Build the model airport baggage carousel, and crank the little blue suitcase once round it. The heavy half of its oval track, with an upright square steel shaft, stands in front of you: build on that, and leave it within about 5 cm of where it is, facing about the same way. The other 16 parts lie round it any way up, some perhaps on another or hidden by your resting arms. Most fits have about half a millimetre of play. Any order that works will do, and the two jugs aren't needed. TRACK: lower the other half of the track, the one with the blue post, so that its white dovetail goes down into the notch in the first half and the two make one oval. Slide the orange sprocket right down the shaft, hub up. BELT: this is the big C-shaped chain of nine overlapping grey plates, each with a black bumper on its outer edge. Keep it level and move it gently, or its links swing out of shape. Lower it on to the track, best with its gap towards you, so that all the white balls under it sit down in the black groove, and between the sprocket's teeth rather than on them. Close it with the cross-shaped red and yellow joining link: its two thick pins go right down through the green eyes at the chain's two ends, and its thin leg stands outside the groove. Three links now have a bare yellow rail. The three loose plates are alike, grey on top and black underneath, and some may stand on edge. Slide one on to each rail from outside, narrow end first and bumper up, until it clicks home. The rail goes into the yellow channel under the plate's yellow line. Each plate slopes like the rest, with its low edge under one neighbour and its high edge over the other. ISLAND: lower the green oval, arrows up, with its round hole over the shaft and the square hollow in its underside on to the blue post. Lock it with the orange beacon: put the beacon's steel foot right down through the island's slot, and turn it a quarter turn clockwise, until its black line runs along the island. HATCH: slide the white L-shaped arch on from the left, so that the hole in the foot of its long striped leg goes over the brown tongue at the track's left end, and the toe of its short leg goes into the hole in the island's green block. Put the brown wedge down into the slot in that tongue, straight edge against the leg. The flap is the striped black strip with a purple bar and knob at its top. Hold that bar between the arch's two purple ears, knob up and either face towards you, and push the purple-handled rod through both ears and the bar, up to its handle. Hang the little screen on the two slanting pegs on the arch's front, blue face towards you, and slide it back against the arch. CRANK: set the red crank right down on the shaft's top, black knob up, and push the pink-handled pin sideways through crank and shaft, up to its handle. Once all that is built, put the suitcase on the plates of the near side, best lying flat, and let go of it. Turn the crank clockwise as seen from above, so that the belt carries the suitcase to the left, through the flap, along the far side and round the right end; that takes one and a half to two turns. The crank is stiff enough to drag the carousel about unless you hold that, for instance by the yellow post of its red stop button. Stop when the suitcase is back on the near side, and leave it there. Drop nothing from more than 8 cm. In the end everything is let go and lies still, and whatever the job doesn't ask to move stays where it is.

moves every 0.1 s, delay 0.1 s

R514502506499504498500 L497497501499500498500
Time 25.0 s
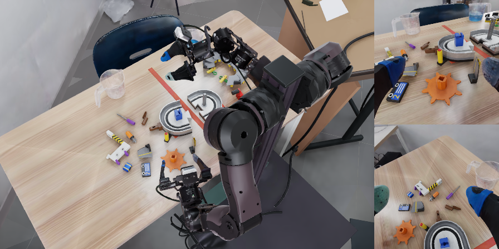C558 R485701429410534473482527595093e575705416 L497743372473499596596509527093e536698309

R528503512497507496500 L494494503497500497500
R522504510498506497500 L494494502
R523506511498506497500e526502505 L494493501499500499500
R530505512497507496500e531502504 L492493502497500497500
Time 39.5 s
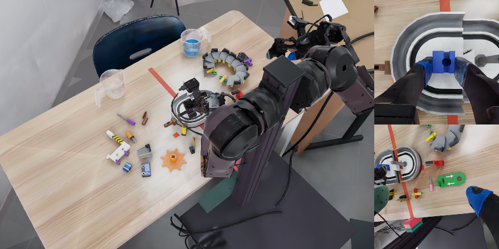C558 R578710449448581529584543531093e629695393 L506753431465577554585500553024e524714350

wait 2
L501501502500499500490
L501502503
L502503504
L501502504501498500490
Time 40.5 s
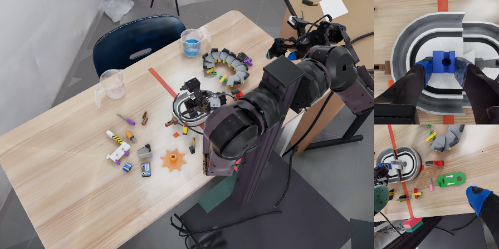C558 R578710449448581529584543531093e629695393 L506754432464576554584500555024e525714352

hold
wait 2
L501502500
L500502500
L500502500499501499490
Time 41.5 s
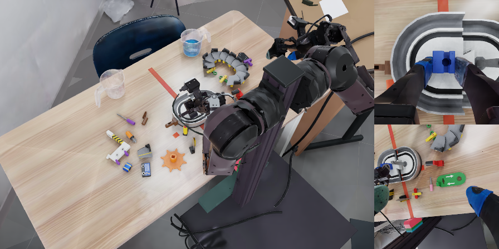C558 R578710449448581529584543531093e629695393 L506756432465577554584500555024e525713352

L500503500
L500503500
L501504500
L501502500
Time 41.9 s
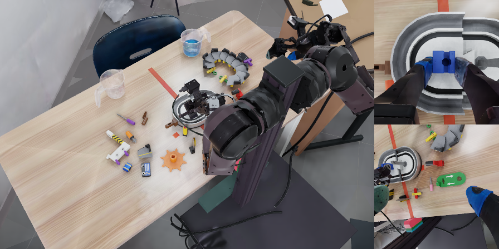C558 R578710449448581529584543531093e629695393 L506757432465577554584500554024e525713352

hold
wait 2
L501503500
L501506500
L501508500
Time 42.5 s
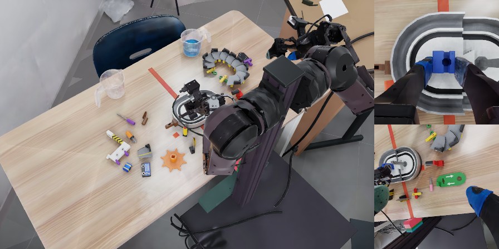C558 R578710449448581529584543531093e629695393 L506758432465577554584500554024e525713352

L501507500
L501506500
L501505500
L501504500
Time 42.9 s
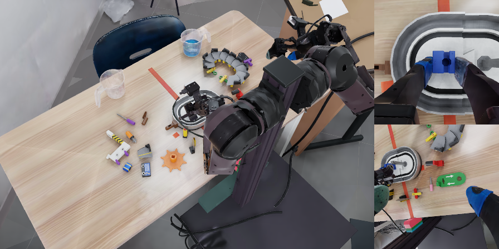C558 R578710449448581529584543531093e629695393 L506760432465577554584500554024e526713353

L501504500
L501502500
hold
hold
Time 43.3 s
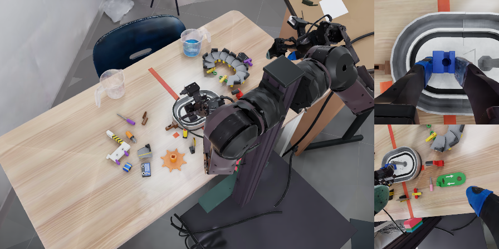C558 R578710449448581529584543531093e629695393 L506761432465576554584500554024e526713353

L501502500
L501502499
hold
L500501500500500499514
L500501500500500499512
L500501500500500500509
L500503496
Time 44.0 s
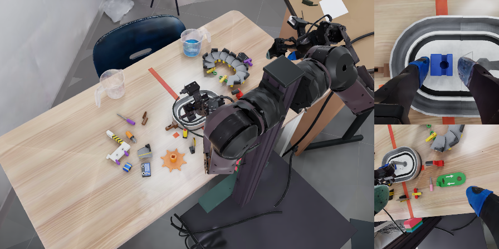C558 R578710449448581529584543531093e629695393 L506760434465575556584499554035e526713352

L500503497
L500502497
L503495493
L506487489
L508476487
L510471484
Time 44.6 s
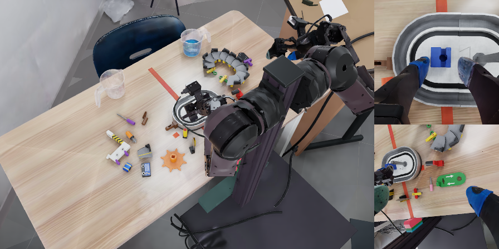C558 R578710449448581529584543531093e629695393 L508755430465577554584499555035e526714350

L506482490
L502495496
L500502497
hold
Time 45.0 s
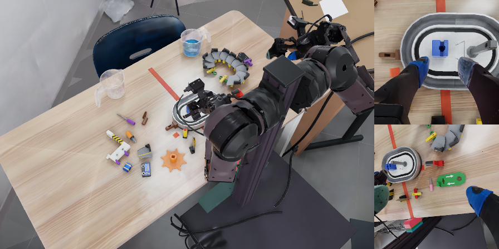C558 R578710449448581529584543531093e629695393 L510750428466576555584499554035e526714347

hold
hold
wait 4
L495502486498500499511
L490504472497501498511
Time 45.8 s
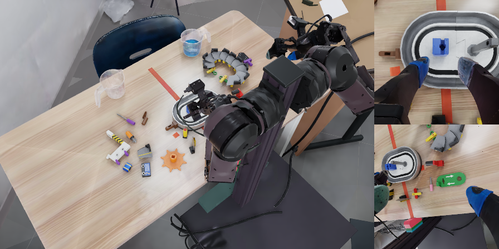C558 R578710449448581529584543531093e629695393 L510750426466577554584499554040e526714345

L492505477498500499505
L491506476498500499500e505498479
L491505471497501498500e506496475
L489505468497499498500
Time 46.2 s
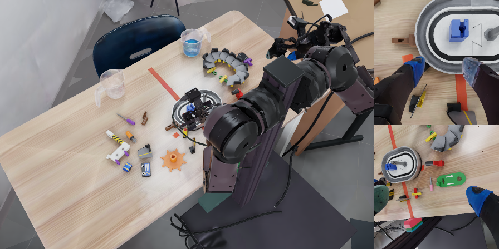C558 R578710449448581529584543531093e629695393 L506752416468579552585499553045e525713336

L490506467497500498500
L489507466497501498500
L490506472497500499500
L490505472497500499500e503492480
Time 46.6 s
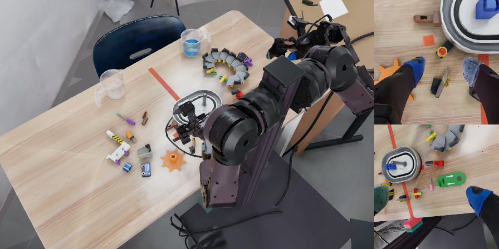C558 R578710449448581529584543531093e629695393 L502755403470582549585500553045e525710326

L490504469497501498500e503489477
L490505473497499498500
L492505475497500499500
L492503476498501499500
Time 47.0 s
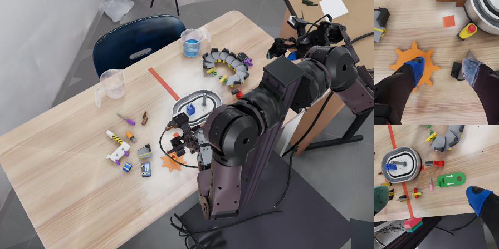C558 R578710449448581529584543531093e629695393 L499756393472584546585499553045e524706318

L491503475
L493503482499500499500
L496503486498500498500
L496501488
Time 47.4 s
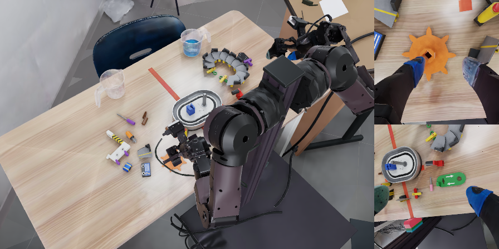C558 R578710449448581529584543531093e629695393 L496758386474586544585499553045e524702313

L496500490
L496501491
L497501493
L497501493499501499500
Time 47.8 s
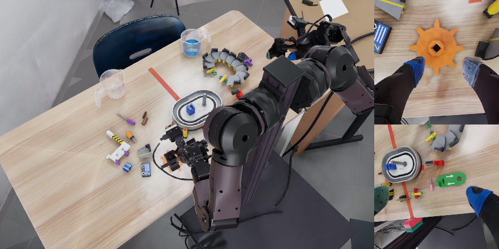C558 R578710449448581529584543531093e629695393 L495758382474586544585499553045e523701311

L497501493
L496500493
L498500496
hold
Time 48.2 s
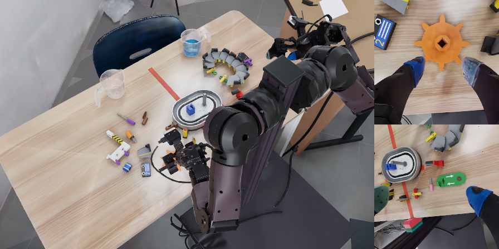C558 R578710449448581529584543531093e629695393 L494759379475587543585499552045e523699309

hold
hold
L497506505
L495512508
L496509507
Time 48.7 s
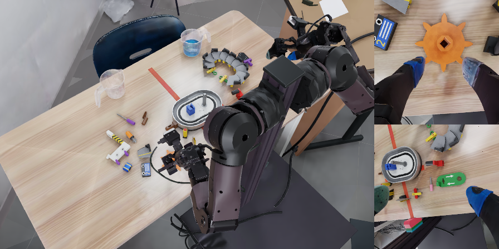C558 R578710449448581529584543531093e629695393 L493761380475587542585500552045e522700310

L498507509
L498509509
L498509508
L499505506
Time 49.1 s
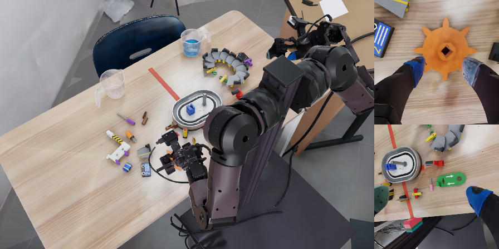C558 R578710449448581529584543531093e629695393 L492764382475587543585499552045e522702313

L499504505
L499505506
L499506506
L499506506
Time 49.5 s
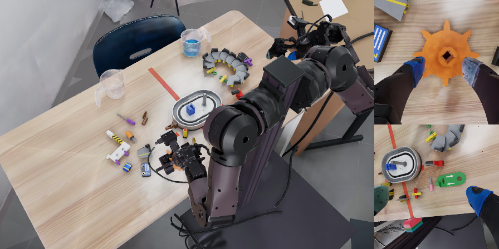C558 R578710449448581529584543531093e629695393 L491766383475587543585499552045e521703315

L499506506
L500504505
L501501504501500501460
L502500503501500501460
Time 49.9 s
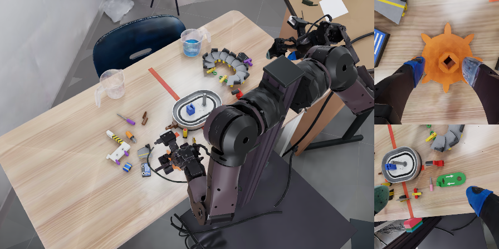C558 R578710449448581529584543531093e629695393 L490768384474586543585500552030e521704316

L502500502500500500471
L502500501500500499480
L502500501500500499479
L501501501500500500479
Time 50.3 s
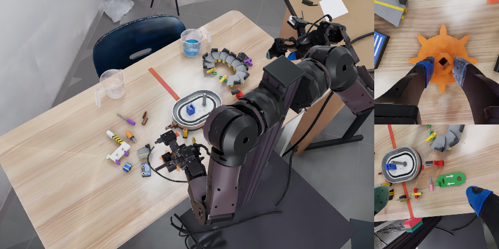C558 R578710449448581529584543531093e629695393 L490768385474586543586500552022e521704316

hold
hold
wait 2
L501487501
L502474503
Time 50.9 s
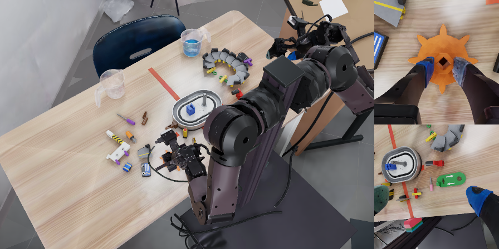C558 R578710449448581529584543531093e629695393 L491767385475587542585500552022e521705317

L508466519501507500490
L511466530501512501490
L512469536502513502490
L510473535502512503490
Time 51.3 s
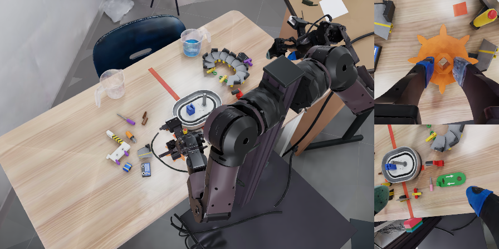C558 R578710449448581529584543531093e629695393 L497755393481588544591498541022e518706319

L505483523502507502490
L507484524503507501490
L511484526501510501490
L513479534502512501490
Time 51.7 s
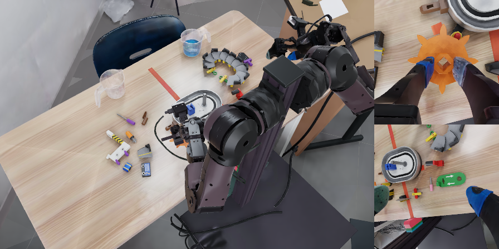C558 R578710449448581529584543531093e629695393 L501750402487588546595499530022e515708326

L506484524502507502490
L506485524502507502490
L511486526501510501490
L514482535502512501490
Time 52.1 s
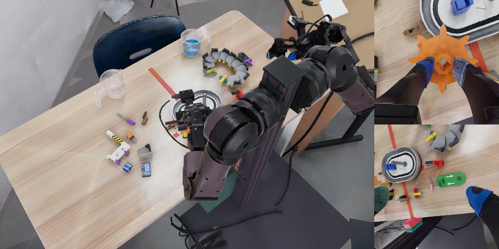C558 R578710449448581529584543531093e629695393 L506745412492587548599499517022e513710335

L507487524502507501490
L508487525502507500490
L512488528500510500490
L515485535502512500490
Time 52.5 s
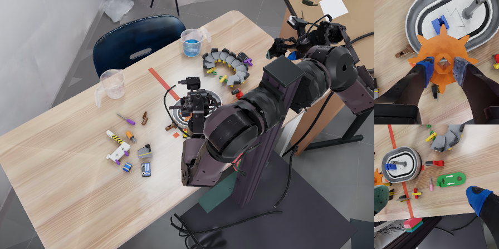C558 R578710449448581529584543531093e629695393 L510741422499588548600499504022e511711345

L508488524502507501490
L508491522501507501490
L510494524500509501490e488492524
L511492525501509500490e486490524
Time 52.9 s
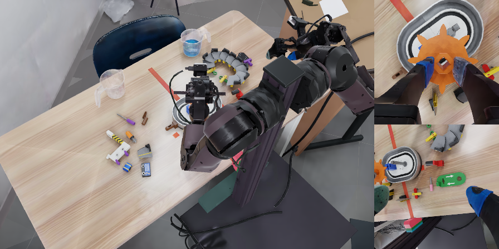C558 R578710449448581529584543531093e629695393 L516738432506587548600498491022e510710355

L505492521502506502490
L503493517502504501490
L504500511501504500490
L501504508e490494505
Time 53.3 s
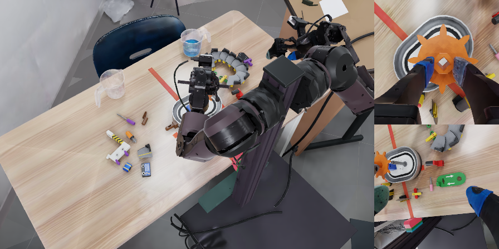C558 R578710449448581529584543531093e629695393 L519737439509587549599498484022e507707362

L501506505500502500490e489494503
L497505504
L496506504
L499506503501501501490
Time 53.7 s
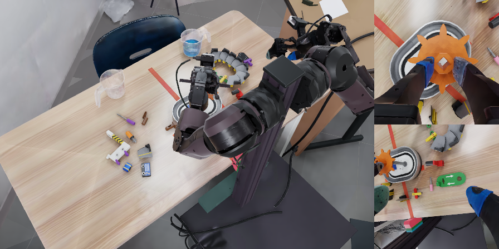C558 R578710449448581529584543531093e629695393 L519740440510587548598498483022e505706364

L499505503
L500502502e494496502
L499501501e494496502
L496499501
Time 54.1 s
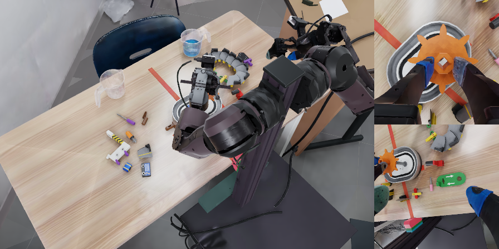C558 R578710449448581529584543531093e629695393 L521741441511587549598498480022e505706364

L495499501
L496499501
L496499501
L497499500
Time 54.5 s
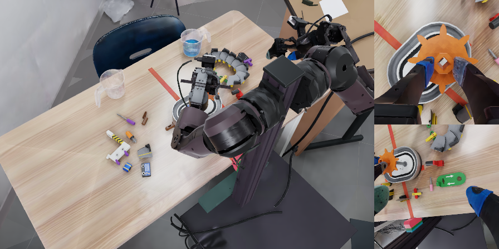C558 R578710449448581529584543531093e629695393 L520741441511587549598499481022e504705364

L498499500
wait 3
L499501500500501500490
L499502501
L499502501501502500490
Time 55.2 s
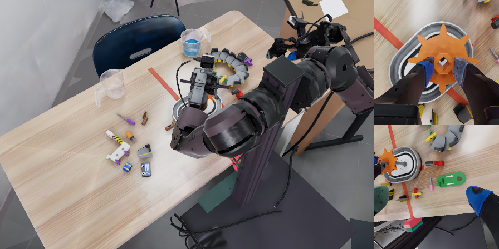C558 R578710449448581529584543531093e629695393 L519741441510586549598499481022e504705364

L500502501501503500490
L500503500
L500504500
L501503499
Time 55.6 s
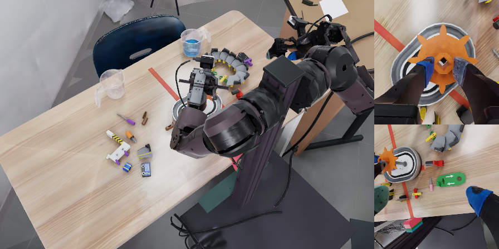C558 R578710449448581529584543531093e629695393 L519742442511586550598500479022e504705364

L501502499e495498500
L502502499e496497500
hold
hold
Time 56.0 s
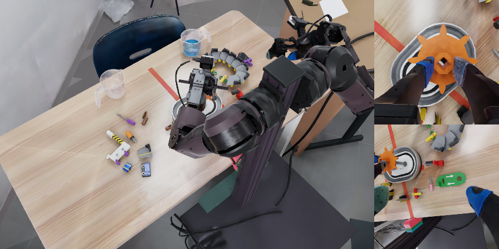C558 R578710449448581529584543531093e629695393 L519742442511586550598500479022e503705364

hold
hold
hold
hold
hold
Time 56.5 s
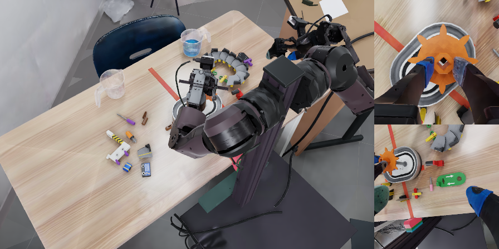C558 R578710449448581529584543531093e629695393 L519742441511586550598500478022e503705364

hold
L500501500
L500502500
L500503500500501501490
L501504499
L501504499500502500490
L501504499
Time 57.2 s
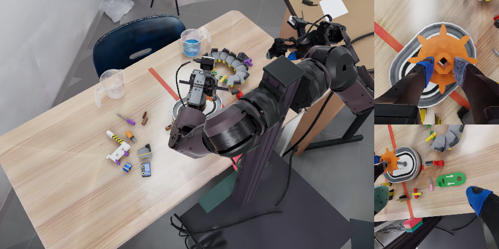C558 R578710449448581529584543531093e629695393 L519743442512586550597500477022e503705364

L500504499
L501503499
L501503499
L502503499e496497500
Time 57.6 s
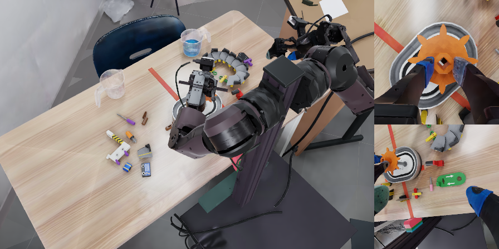C558 R578710449448581529584543531093e629695393 L519744441512586550597500477022e502704364

L502503499e495497500
L499502500
L498502500
L500502500
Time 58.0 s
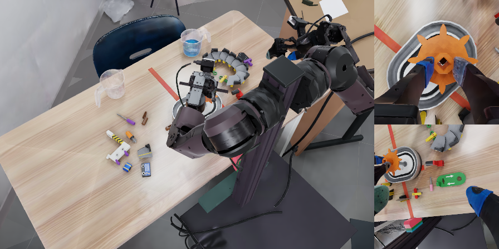C558 R578710449448581529584543531093e629695393 L519745441512586550597500476022e502704364

L500502500
L500503500
L500502500
hold
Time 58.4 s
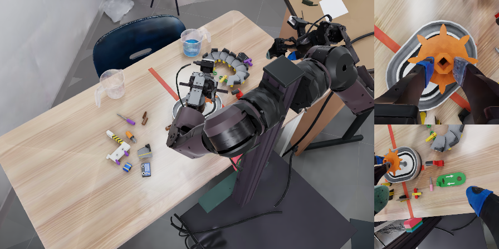C558 R578710449448581529584543531093e629695393 L519746441513586550597499477022e502704364

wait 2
L500508500
L500515500
L499519500
L499519499500501501490
